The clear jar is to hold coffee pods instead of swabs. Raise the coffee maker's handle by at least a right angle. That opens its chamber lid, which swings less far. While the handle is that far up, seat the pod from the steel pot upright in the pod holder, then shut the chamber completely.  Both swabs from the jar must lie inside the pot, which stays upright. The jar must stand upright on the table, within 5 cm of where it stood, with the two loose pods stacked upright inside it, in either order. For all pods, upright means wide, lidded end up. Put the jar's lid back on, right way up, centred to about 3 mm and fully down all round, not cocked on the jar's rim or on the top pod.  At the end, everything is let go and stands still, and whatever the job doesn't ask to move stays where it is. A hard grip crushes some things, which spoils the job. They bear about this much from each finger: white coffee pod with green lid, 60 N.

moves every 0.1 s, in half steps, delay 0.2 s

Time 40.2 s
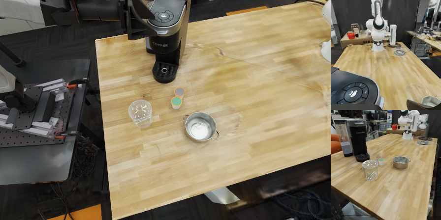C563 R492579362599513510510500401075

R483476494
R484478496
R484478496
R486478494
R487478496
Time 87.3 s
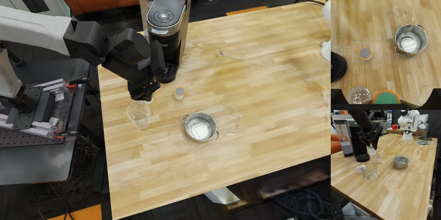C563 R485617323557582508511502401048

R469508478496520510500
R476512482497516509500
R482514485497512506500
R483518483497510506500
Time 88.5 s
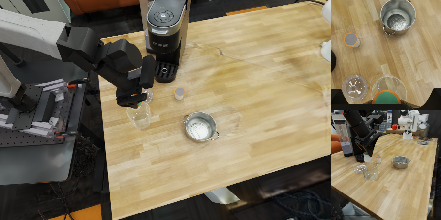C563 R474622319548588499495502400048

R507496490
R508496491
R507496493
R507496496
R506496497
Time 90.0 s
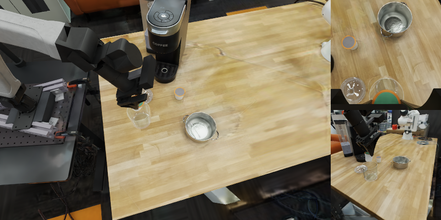C563 R476621318550587497493500400048

R497586497
R493580499500500506500
R494578500500500506500
R499572501
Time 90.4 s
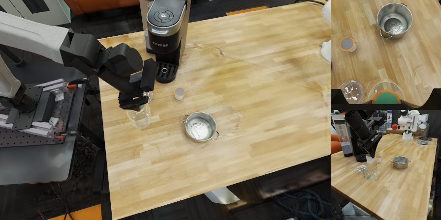C563 R477626317552586497493500400048

R497570500
R493570501501498507500
R490568501500500508500
R490562501500500508500
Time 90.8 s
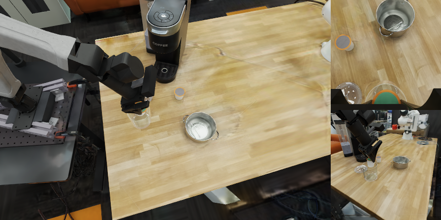C563 R477632317553585497493500400048

R490558501500498508500
R487556502500498508500
R484556502500500508500
R483558503501498510500
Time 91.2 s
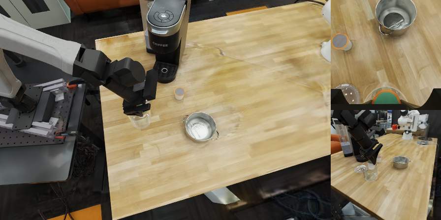C563 R478636317553585497493500400048

R483558503501498510500
R484554502501498510500
R482548502500500511500
R482542502500500511500
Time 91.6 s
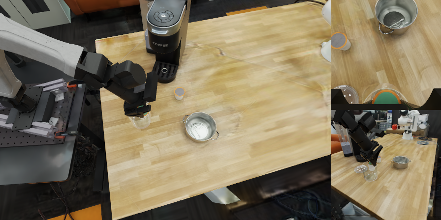C563 R478638317554584496493500400048

R482540502500500511500
R482540502500498511500
R482540502500498511500
R483536503501498510500
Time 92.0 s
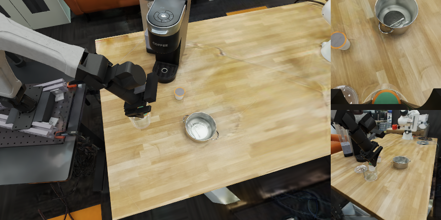C563 R478639317554584497493500400048

R486526503501500507500
R493510501
hold
R503494500
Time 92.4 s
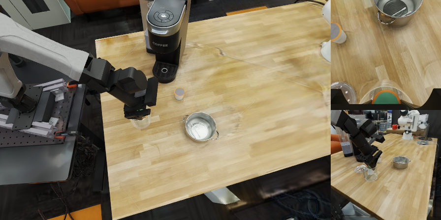C563 R476644317549587497493500400048

R503494500
R503496500
R503496500
R503496500
R503496500
R503496500
R501496499
R501496499
R500496500499500499514
R501496499499500499509
R500496500499500499505
hold
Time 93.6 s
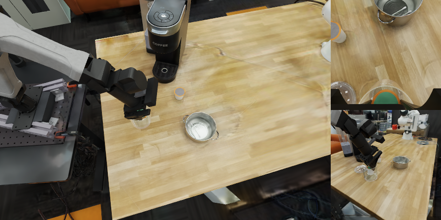C563 R476644317550587497493500400054

hold
hold
hold
hold
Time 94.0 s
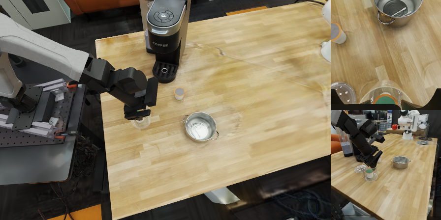C563 R476644317550587497493500400055

R500480500
R503462500
R504438499
R508418500
R516402504500498497500
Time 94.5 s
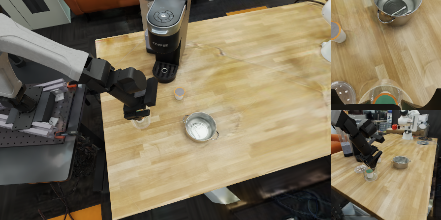C563 R475643317549587497493500400055

R513400510
R524428530500492497500
R534456551501486496500
R540480565501482496500
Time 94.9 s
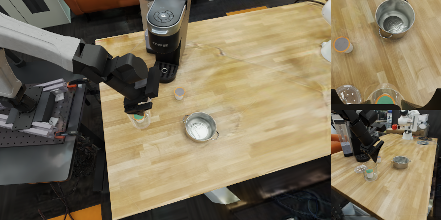C563 R480630317553585496493500400055

R549500570501482496500
R554518568500482497500
R560528565500482497500
R547524549500486497500
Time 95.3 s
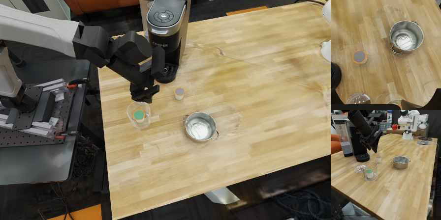C563 R488622326559581500500500400055

R553524549500486494500
R558526552501486493500
R565528553501486490500
R560544553501488493500
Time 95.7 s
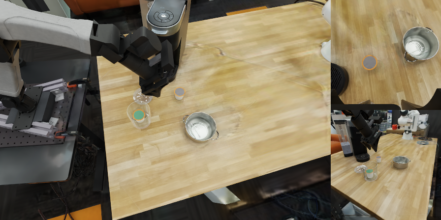C563 R494625334560580504506500400055

R547552546500490497500
R541552538501492499500
R534542528501494499500
R528536522
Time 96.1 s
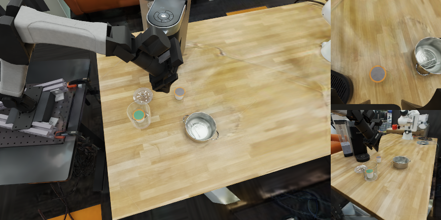C563 R502630341563577507511500401055

R527530521
R524530521
R521532521
R519532518
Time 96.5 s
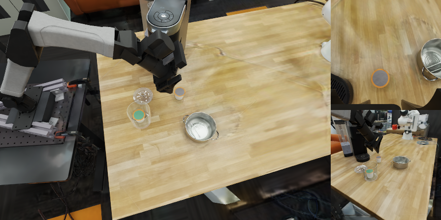C563 R505634343563577507512500401055

R519532518
R519532518
R517530517
R516526515
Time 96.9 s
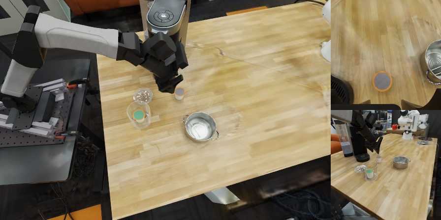C563 R506637344563577508513500401055

R511522514
R510518510
R509516511
R509516511
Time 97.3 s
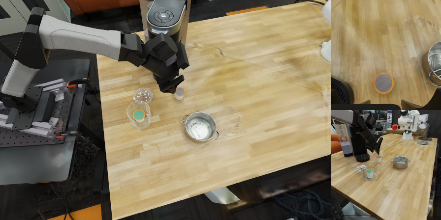C563 R507638345563577508514500401055

R509518511
R506516508
R501514507
R500506503
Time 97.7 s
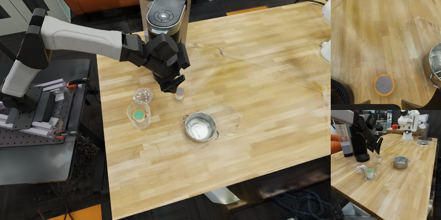C563 R508639346564577509514500401055

hold
R501496499
hold
hold
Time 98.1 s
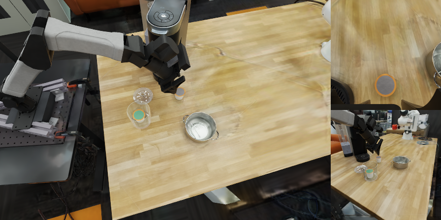C563 R508640347563577509514500401055

hold
R506504500500500500509
R510510501500500500509
R520518503500500500505
R524530504
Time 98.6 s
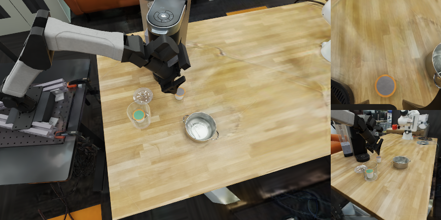C563 R509640347564577509514500401063

R524538504
R516542504499500507500
R504536501499500507500
R497532500499500507500
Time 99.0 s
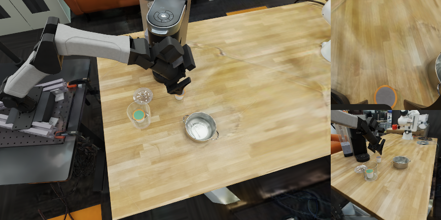C563 R515643347566575509514500401065

R493528501499500507500
R496526501499500507500
R496522501
R493524501499500507500
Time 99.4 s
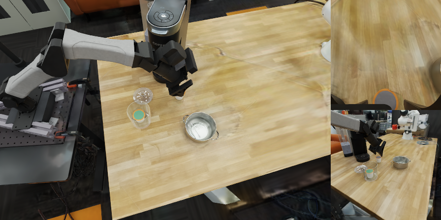C563 R516646348565575509514500401065

R490528501499500507500
R490530501500500506500
R492528500
R493524501
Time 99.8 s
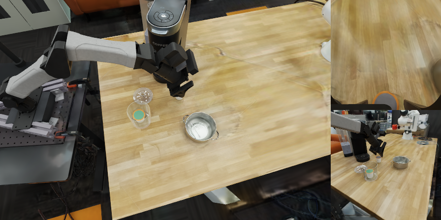C563 R517648348565575509514500401065

R492522500
R492522500
R492522500
R492522500
R492520500
R492518500
R494512500
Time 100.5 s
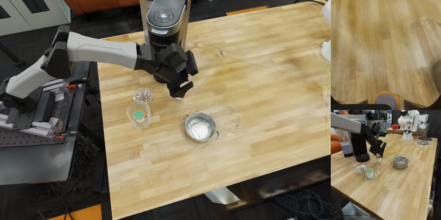C563 R517649348565576509514500401065

R497504500
hold
hold
hold
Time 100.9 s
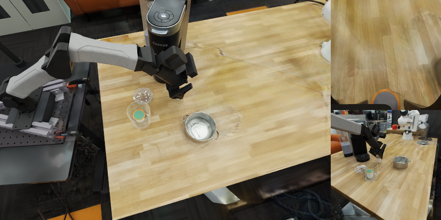C563 R516652348563577509513500401065

R500498500500500500495
R500498500500500500495
R499498501500500500490
R500498500500500500490
R500498500500500500490
R500498500500500500490
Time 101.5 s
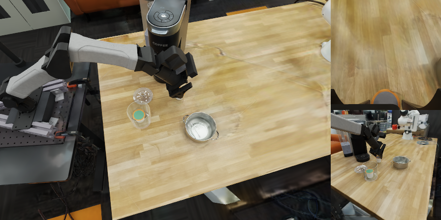C563 R516652348563577509513500401053

R500496500500500500495
R500498500500500500490
R500498500500500500495
R500498500500500500495
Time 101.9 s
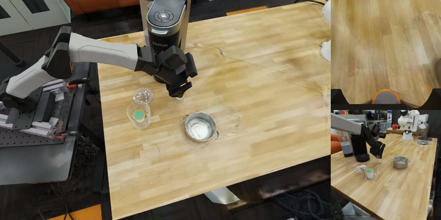C563 R516652348563577509514500401048

R503480500500500497495
R506462500500500494505
R511426500501500487500
R516390498503500480500
R497358483501502482500
R479330468503506483500
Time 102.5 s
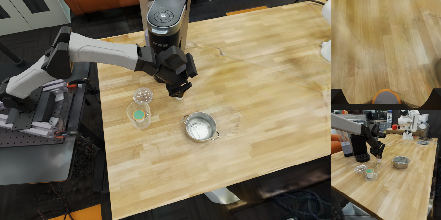C563 R516651348563577509514500401047

R483356469501506484500
R463372458501510493500
R439400442500512503500
R416428434499514513500
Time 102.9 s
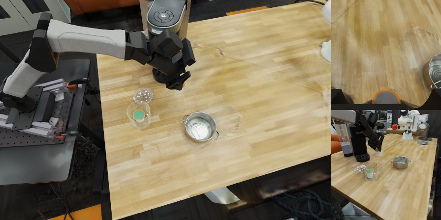C563 R514633347569572509513500401047

R413434431499514513500
R429434441499514507500
R430440445499512504500
R428448445499512501500
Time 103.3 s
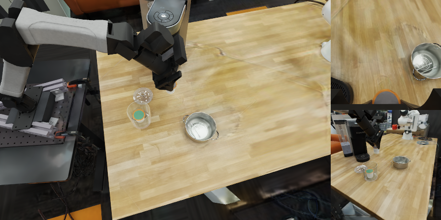C563 R504625338565576505507501400047

R433458451499510501500
R435464447500510497500
R437466444499512493500
R443470449499510493500
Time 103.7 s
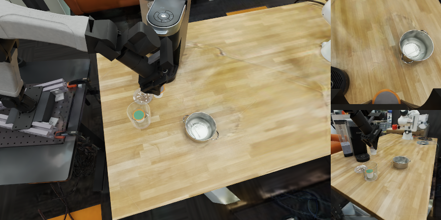C563 R492621331561579502502501400047

R456466454500508489500
R471464458498508484500
R471466463498506484500
R479468468497504486500
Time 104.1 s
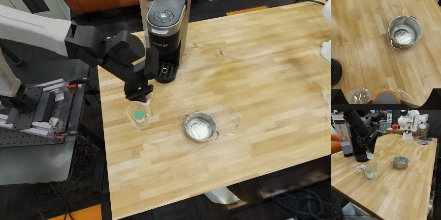C563 R481622324559581498497501400047

R487466473497504486500
R494470477498502487500
R496474482498502487500
R496478482498500487500
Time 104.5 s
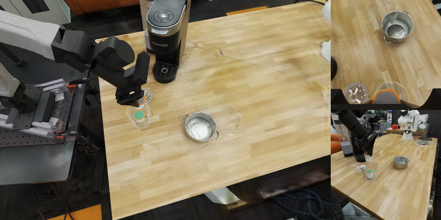C563 R476622320559581497493501400047

R496480482497500489500
R497480483497500489500
R500478483498500487500
R501474487497500486500
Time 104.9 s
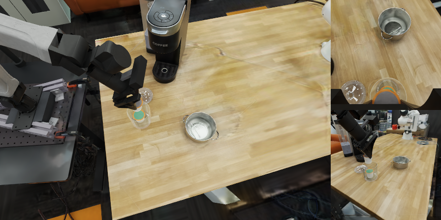C563 R474624319559581496492501400047

R506468489497498486500
R508464491497498486500
R511464491498498487500
R508466491497498489500
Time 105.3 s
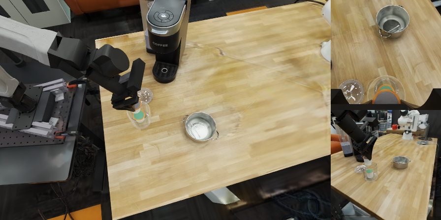C563 R473626318559580495491501400047

R508466491497498489500
R507470493499498490500
R506480497499498493500
R503494500
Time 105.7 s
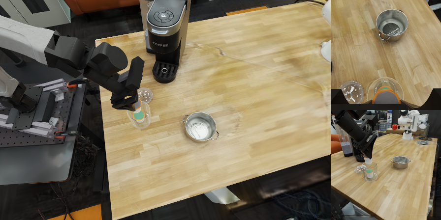C563 R473623317562578495491500400047

R500504503
R499506501
R499506501
R499506501
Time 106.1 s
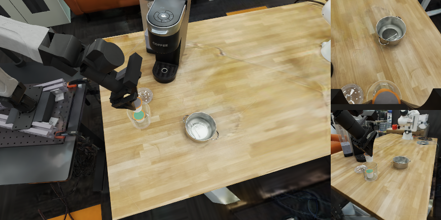C563 R474621316564576494492500400047

R499506501
R499506501
R499504501
R499506501
R499504501
R499504501
R497520506
R496536513
R494556511
R499562510
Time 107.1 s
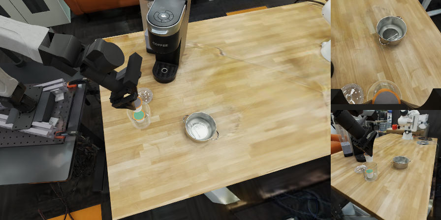C563 R474621317564577495492500400047

R506554506
R511544503
R513532501
R513526501
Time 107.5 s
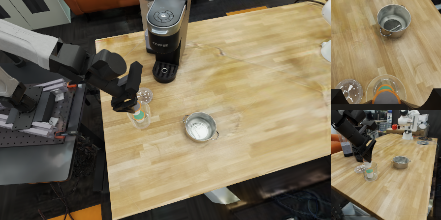C563 R472630318562579495493500400047

R513522501
R510524501
R507526501
R504528501
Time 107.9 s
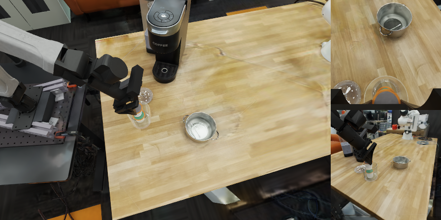C563 R473633318563577495493500400048

R503526503
R504520501
R504514501
R504510501
